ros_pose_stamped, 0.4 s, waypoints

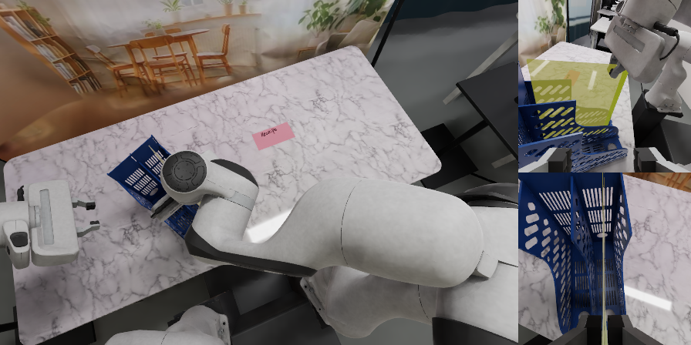R 338 71 313, 24 13 -96, 38 -92 -3, 4. L 347 293 369, -4 -78 -62, -97 -11 21, 44. Camera 81 -16 986, 33 -14 -93, -38 -92 0
right_pose: {position: {x: 0.3376, y: 0.0705, z: 0.3129}, orientation: {x: -0.972, y: -0.190, z: -0.132, w: 0.039}}
right_gripper: {position: 0.0041}
left_pose: {position: {x: 0.3469, y: 0.2931, z: 0.3691}, orientation: {x: 0.701, y: -0.564, z: 0.254, w: 0.355}}
left_gripper: {position: 0.0444}

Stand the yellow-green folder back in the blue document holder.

right_pose: {position: {x: 0.3427, y: 0.0693, z: 0.3007}, orientation: {x: -0.973, y: -0.190, z: -0.122, w: 0.038}}
right_gripper: {position: 0.0000}
left_pose: {position: {x: 0.3464, y: 0.2930, z: 0.3685}, orientation: {x: 0.704, y: -0.562, z: 0.252, w: 0.354}}
left_gripper: {position: 0.0452}
